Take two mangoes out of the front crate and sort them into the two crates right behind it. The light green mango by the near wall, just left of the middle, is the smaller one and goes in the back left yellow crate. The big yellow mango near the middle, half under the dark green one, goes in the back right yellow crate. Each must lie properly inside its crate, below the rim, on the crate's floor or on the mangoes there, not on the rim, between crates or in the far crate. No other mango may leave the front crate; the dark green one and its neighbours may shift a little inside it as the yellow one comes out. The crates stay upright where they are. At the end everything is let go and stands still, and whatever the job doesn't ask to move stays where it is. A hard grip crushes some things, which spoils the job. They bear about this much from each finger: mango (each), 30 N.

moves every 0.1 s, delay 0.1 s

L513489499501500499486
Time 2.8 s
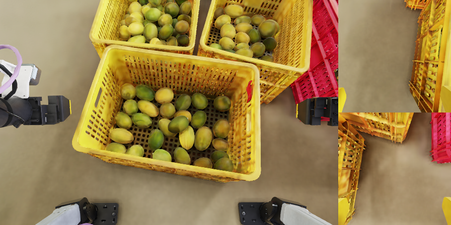C568 R603620300501589545600498501093 L426619302502588548600498500093

L526478498501501497486
L537474497501501496493
L540476493500500496500
L536485489497498497500
L535492489496497498500
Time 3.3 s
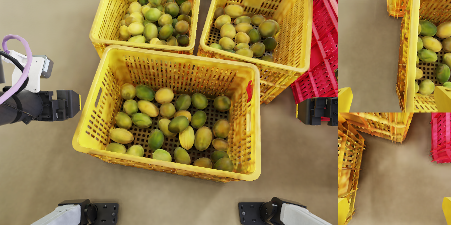C568 R603620300501589545600498501093 L439611303510585551599493492080

L534495490495496498500
L536497489495496498500
L521497492497495499500
L520501492496495500500
L523504492495495500500
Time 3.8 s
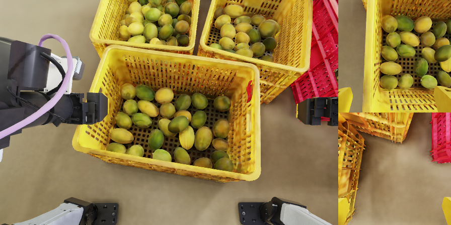C568 R603620300501589545600498501093 L456610300515587547599489489080

L533507491494497500500
L523505493495497500500
L519510493494496500500
L519515492493496500500
L526521490491498501500
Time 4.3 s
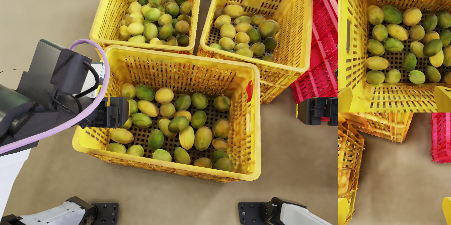C568 R603620300501589545600498501093 L469614297518590540598485489080

L519520493491498502500
L517526495490497502500
L517531494489497501500
L523536491487499501500
L521527495490499500500
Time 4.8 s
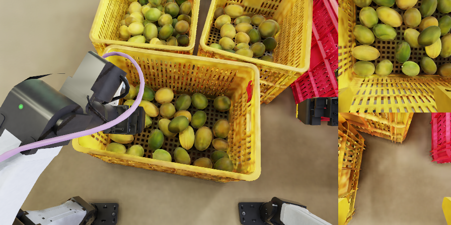C568 R603620300501589545600498501093 L477624293515595527599487491080

L522528496490499498500
L522532494488500497500
L524538491485500498500
L521531493488501498500
L520532492488500498500
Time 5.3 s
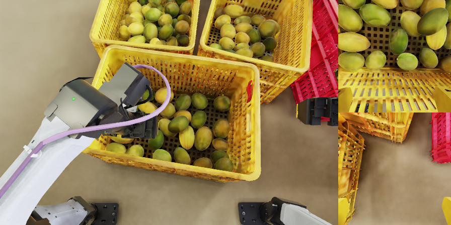C568 R603620300501589545600498501093 L484637291514598512599487492080

L519534490487500497500
L520540488484500497500
L518533490486501498500
L517533489486501498500
L517531487487501497500
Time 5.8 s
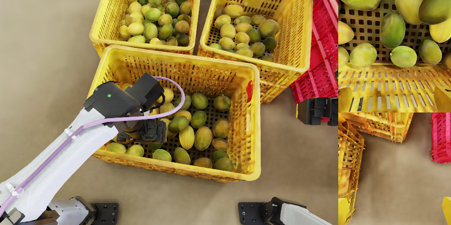C568 R603620300501589545600498501093 L489650289515599497599485494080

L515534485486500498500
L513530486487500499500
L512525488489500499500
L510520489490500498500
L508517489490500499500
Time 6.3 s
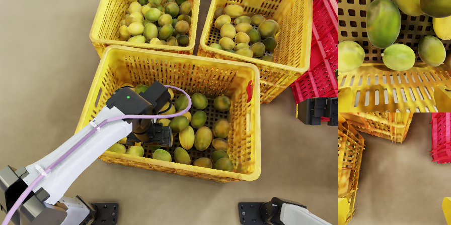C568 R603620300501589545600498501093 L493661286516598486598483495080

L507515489491500499500
L505513489492500500500
L504513488492500500500
L504512488492500500500
L504513488491500500500
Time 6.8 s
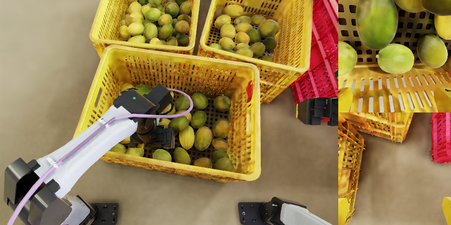C568 R603620300501589545600498501093 L494665285517597481598482496080

L504511489492500501500
L503509490493500501500
L502506490494500501500
L501504490494500501500
L500504490494500501500
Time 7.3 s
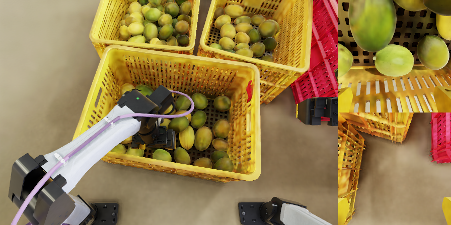C568 R603620300501589545600498501093 L495667285518596479598481497080

L500504490494500501500
L499503491495500501500
L498502492496500501500
L498501494497500501500
L497500496
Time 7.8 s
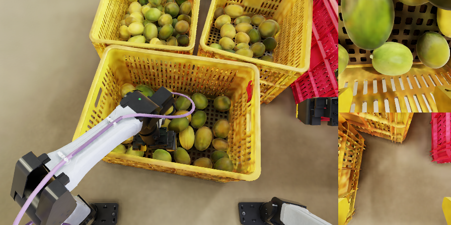C568 R603620300501589545600498501093 L496668283518595475598481497080

L497500496
L497500497
L497500498
L498499499
L499500499
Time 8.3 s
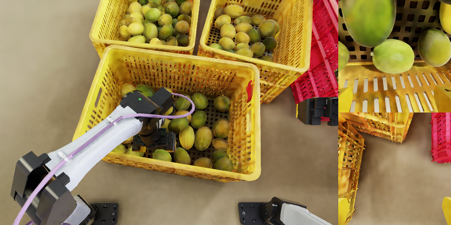C568 R603620300501589545600498501093 L495668282517595474598481498080

hold
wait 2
L503513499
L505525498
L506524500
L511524504504500498500
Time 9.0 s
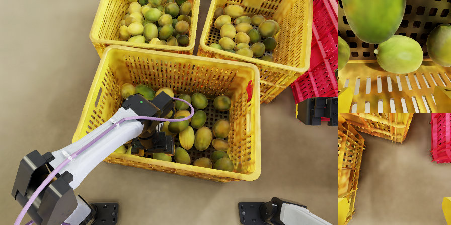C568 R603620300501589545600498501093 L494672279514594470599485498080

L514521507506500496500
L513519507506499496500
L513517507505499496500
L512515509505499496500
L512513508505499496500
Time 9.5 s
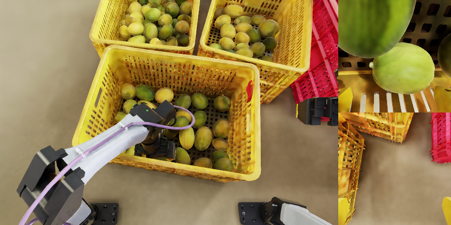C568 R603620300501589545600498501093 L495680277513594470599485498080

L511511508505500496500
L511510508505500496500
L509511507504499497500
L508512506504499498500
L507511506503499498500
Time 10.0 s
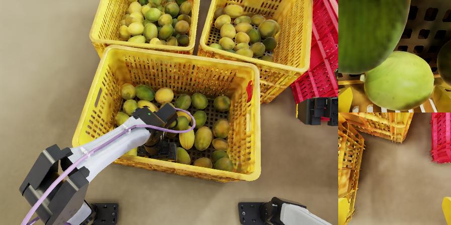C568 R603620300501589545600498501093 L497683277515595471599483497079

L505510506503500498500
L504509507503499499500
L504506507503499499500
L503505507503500499495
L503505507503500499495
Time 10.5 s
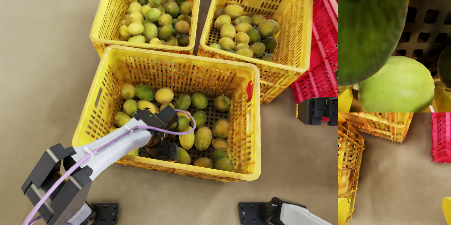C568 R603620300501589545600498501093 L497685277516594471599483498078

L503504507504500499494
L503503507504500499494
L502501506503500499494
L501501505502500500494
L501500504502500500494
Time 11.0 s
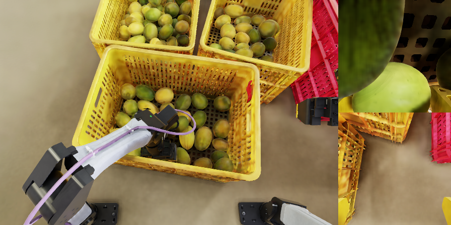C568 R603620300501589545600498501093 L498686277517595472598482498069

L501500503502500500495
L501500503502500500495
L501500503502500500507
L501500503
L501500503
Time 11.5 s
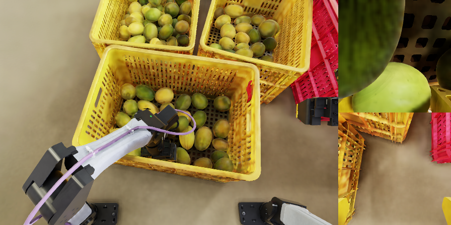C568 R603620300501589545600498501093 L498686277517595472598482498068

L501500503
L500500502
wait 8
L500490501
L500480501
L497462507
L494445512
L493429517504501498500
L488423520507503498500
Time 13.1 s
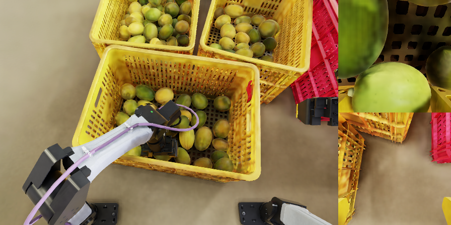C568 R603620300501589545600498501093 L499679282515596478599483497068

L482421521511505499500
L480422522513507500500
L479425525516508501500
L480428529518508501500
L480432532519508501500
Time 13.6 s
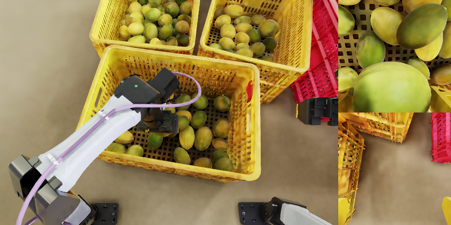C568 R603620300501589545600498501093 L498653300518598501598482488068

L481437536520508501500
L482444540520508501500
L483452544520507502500
L485458546519507502500
L487458549521507501500
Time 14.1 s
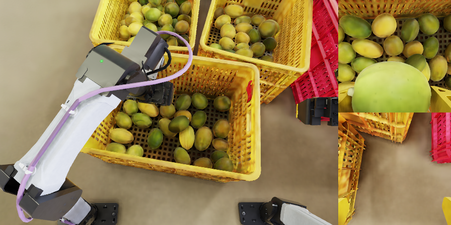C568 R603620300501589545600498501093 L494628321520592535596487477068

L488458550523508500500
L490457552524508499500
L495459552525508498500
L499462549524507497500
L501467541521507497500
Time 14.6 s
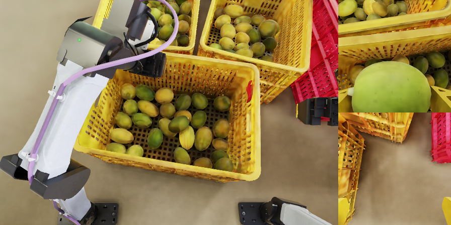C568 R603620300501589545600498501093 L489618338521582553595494471068

L503469533518506496500
L503470530517506496500
L502472527515505496500
L502473525514505496500
L502475522513504495500
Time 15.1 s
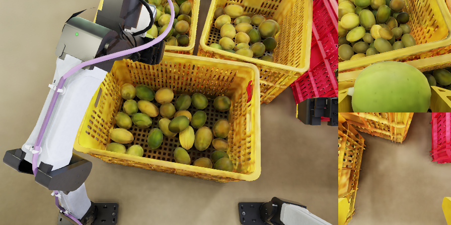C568 R603620300501589545600498501093 L488613348523574564594499467068

L503476519512504495500
L504476517511504495500
L504478517510504495500
L503478517510504495500
L503478516510504495500
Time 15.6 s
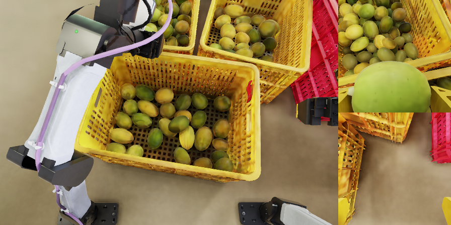C568 R603620300501589545600498501093 L488612353523570567594501466068

L503477512509504495500
L504477510509505495500
L505478508508504495500
L505479507508504495500
L505480507507504495500
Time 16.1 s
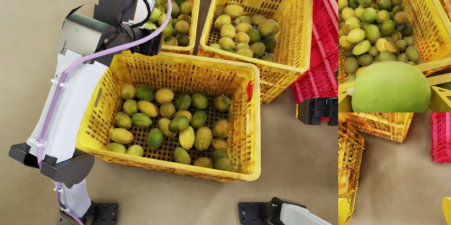C568 R603620300501589545600498501093 L488612354523569568594502466068

L504480507507504495500
L504482506506504495500
L504488503504503496500
L505494501502503498500
L505497499
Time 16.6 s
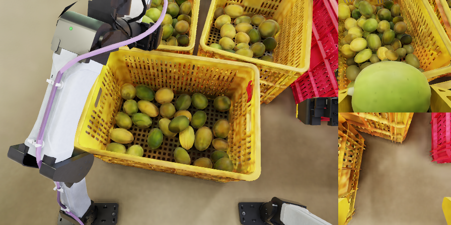C568 R603620300501589545600498501093 L488607356526564572594501465068

L503498499
L502500499
L501503499
L501504499
L501504500
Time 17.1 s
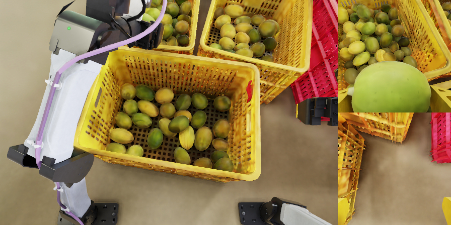C568 R603620300501589545600498501093 L488606356528563572593500463068

L501504500
L501503499
L500502499
hold
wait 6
R487494502500499499478 L500503511502499497500
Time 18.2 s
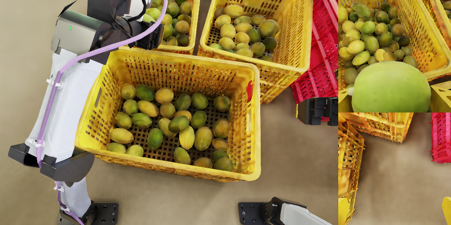C568 R603620300501589545600498501093 L489606356528563572593500463068

R473487504501497499478 L500506523505499494500
R473486504501498499489 L502506524506499493500
R472484503501500499500 L501501530509498490500
R471486502500501498500 L501491535513497487500
R467486502 L502487537515498485500
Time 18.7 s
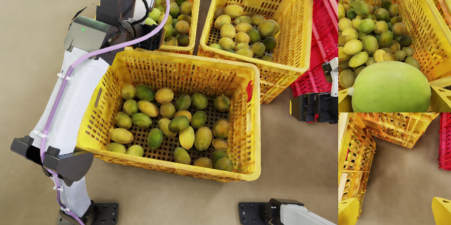C568 R592616302499588548600497507072 L489614363529563572593498464068

R466488502499501498500 L503489538515498484500
R467490501499502497500 L504494538515498484500
R464492501499502497500 L505498538515498484500
R478495499499504497500 L505496529512499487500
R479497500500504497500 L504498527511500488500
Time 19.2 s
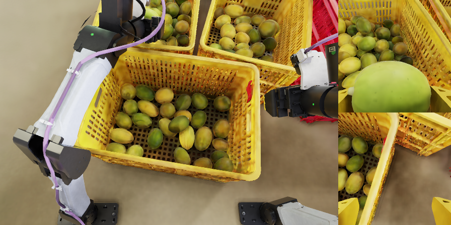C568 R575611304496587549599496515072 L490617375534549580594490467068

R476499500500504496500 L504500526511500488500
R465498501500502496500 L503507527510500488500
R474499501500502497500 L502507522508500490500
R477503501500504496500 L503508519507500491500
R476506499500504496500 L503507516507501491500
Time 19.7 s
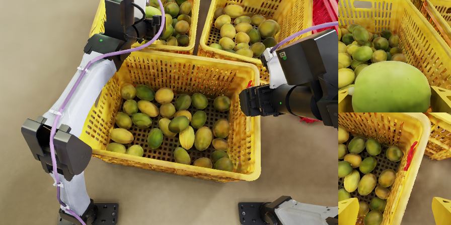C568 R561612305498588548598493517072 L491622382538539584593483466068

R466508499500502495500 L503507516508501491500
R476507501500502496500 L502505514507501493500
R480511501500504495500 L501506513505500494500
R479513499500504495500 L501505512504500495500
R470518498499503494500 L500506512504500495500
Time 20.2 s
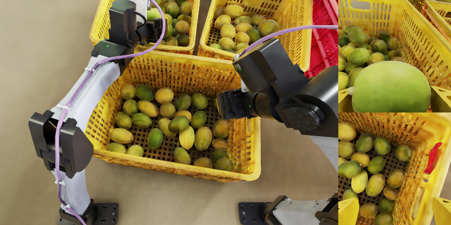C568 R549616305500588547598490519072 L493626385540534585592480465068

R478516500499502495500 L500505509503500496500
R481520501499504495500 L499506508502501497500
R482521499499504495500 L499505508502501497500
R475529497498503494500 L499505508502500497500
R480527499498503494500 L499504507502500497500
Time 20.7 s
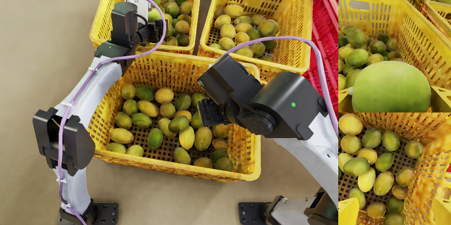C568 R539623303503590543597487520072 L493628387540532586591480465068

R482530499498504494500 L498503507502500497500
R484531498499504494500 L498502506502500497500
R480536496498504493500 L498503506502500497500
R484531498499503494500 L498503506502500497500
R485533498499504494500 L498503506501500497500
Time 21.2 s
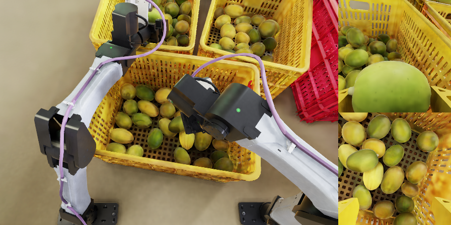C568 R530635300509592538596482521072 L493628388540531586591480465068

R487535496499504494500 L498504505
R484540494498504493500 L498503505
R488533495499503494500 L498502505
R489534495499503493500 L498501504
R491532495499504494500 L499501503
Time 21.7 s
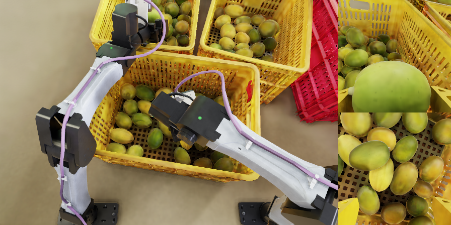C568 R523649297514593534596479519072 L493630389541531586591478465068

R491534494499504493500
R494532494498503493500
R496527494499503494500 L501500499500500500519
R498522495499503494500 L500501499500500501519
R499520495499502494500 L500503499499500501511
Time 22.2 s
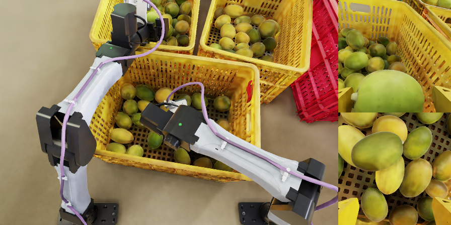C568 R519658295518593531595476518072 L493628390541528587591477464081

R500519495499502494500 L500506498
R501517495499501494500 L500506498
R501516495499501494500 L500506498
R501516495499501494500 L500506498
R502517495499501494500 L500506498
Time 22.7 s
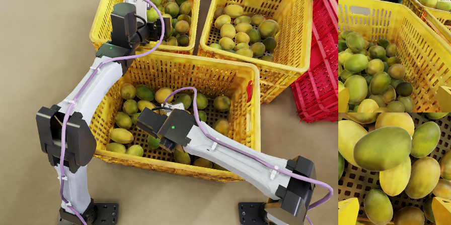C568 R518662295519593530595475517072 L493628390541527587591477464086

R503515495499501494500 L500506498
R504512496499501494500 L500506498
R504510497499501494500 L500504499
R504508497499501495500 L500502499
R504507497499501495500
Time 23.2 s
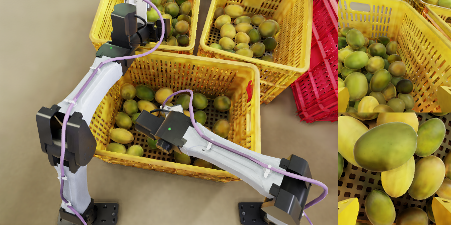C568 R517665294520593529595474517072 L493629389541530586591477465086

R504506497499501495500
R504506497499501495500
R505505497500500495500
R505501498500500496500
R505498499500500497500
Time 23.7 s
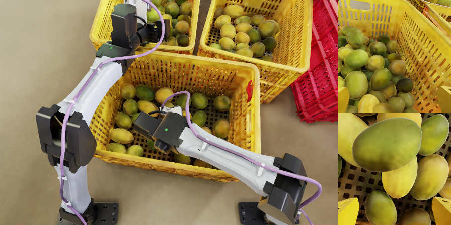C568 R517667293522593528595473516072 L493630389541530586591477465086

R506498499
R504499500
R502499501
hold
hold
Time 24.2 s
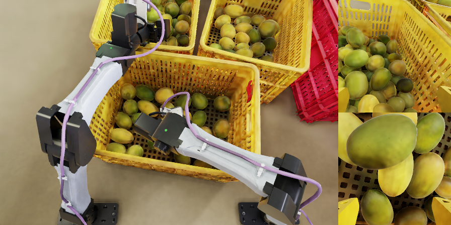C568 R518667293525593528594470516072 L493630389541530586591477465086

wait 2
R501513504500498501500 L497486494
R503526508500497501500 L495473487500500502500
R502528507500496502500 L495471486
R501526510501496503500 L492458478498499505500
R499522514502497504500 L490447471496499508500
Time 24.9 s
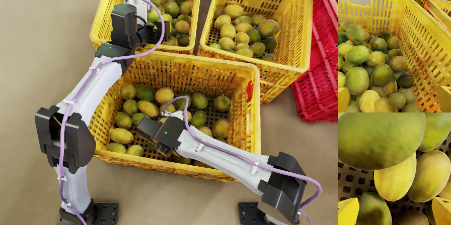C568 R520673292527592527593468518072 L492631388541534585591478465086

R499519514502498504500 L489443470497499509500
R500520514502498504500 L487446463496499512500
R501521513501498503500 L488457458493499514500
R501518511501498502500 L492472464493499512500
R500516510501498502500 L494480465493500511500
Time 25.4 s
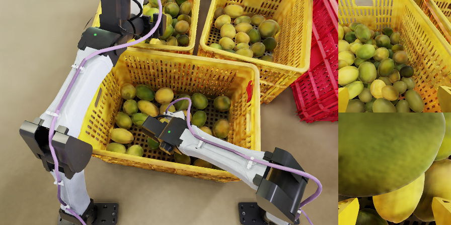C568 R521680295525593528593469518072 L489618379536545582593487466086

R500515509501498502500 L493485467493500510500
R501514508 L492482470495500509500
R502512507 L493476472498499507500
R501510506 L494474474499499506500
R501508505 L495473476500499505500
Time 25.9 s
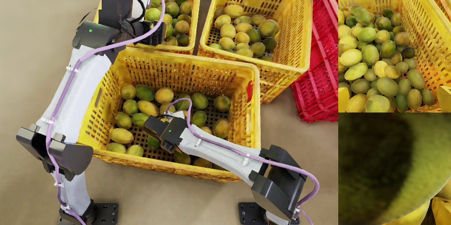C568 R521683297524593528594470518072 L488619371532558575593494465086

R501508505 L496471479502499504500
R502508505 L495474480502499503500
R502507505 L495475480502499503500
R502507505 L495474482503499502500
R502507505500499501495 L495473484503499502500
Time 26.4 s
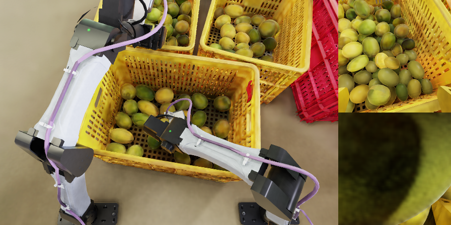C568 R521683297524593529594470519072 L488619367530563572593497464086

R501506504500499501495 L496473485503499501500
R499503502500499501494 L496474487503499501500
R498503500500499501494 L497476489504499500500
R498502500499499501494 L497477490504499500500
R497502499499500502494 L497478491504499500500
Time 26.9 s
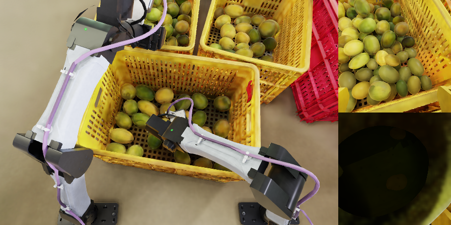C568 R522684298525592530593469519062 L488617365529564572593498464086

R497502498499500502494 L497478491504499500500
R497502498499500502494 L497479492504499500500
R497502498499500502495 L498481494504499499500
R497501498499500502495 L498488497503499499500
R497501498499500502507 L499496500
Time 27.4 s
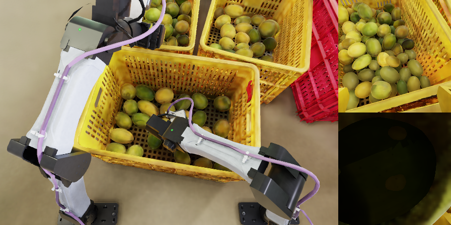C568 R523685298525592530593469520059 L487611363528561574593500465086

R497501498 L500503502
R497501498 L501505503
R497501498 L502505503
R497501498 L501505503
R497501498 L501505503
R497501498 L501505503
R497501498 L501505503
R497501498 L501505503
R497501498 L501505502
R497501498 L501505502
R497501498 L501505502
R497501498 L501505502
R497501498 L501505502
R497501498 L501504502
R497501498 L501502502
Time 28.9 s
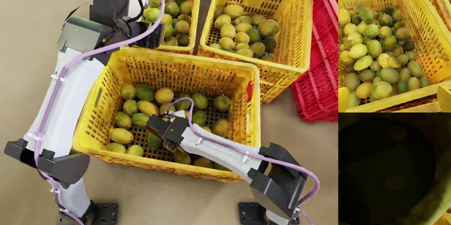C568 R523685298525592530593469520059 L487611363528561574594500465086

R497501498 L501501501
R497501498 L501501501
R497501498 L501502501
R497501498 L501502501
R497501498 L501502501
R497501498 L501502501
R497501498 L501502501
R497501498
R497501498
R497501498 L500498499
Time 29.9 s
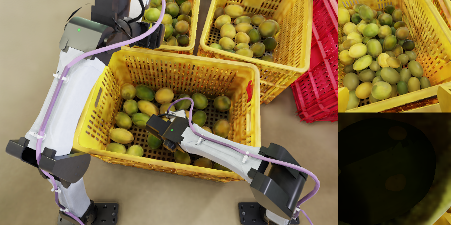C568 R523685298525592530593469520059 L487612363528561574594499465086

R497494495497501502500 L500498499
R497486492496501503500 L500498499
R496473489493502505500 L500498499
R496460486491503506500 L500498499
R498443484490502509500 L499498499
R504428487493502511500 L499498499
R513416494497502512500 L499498499
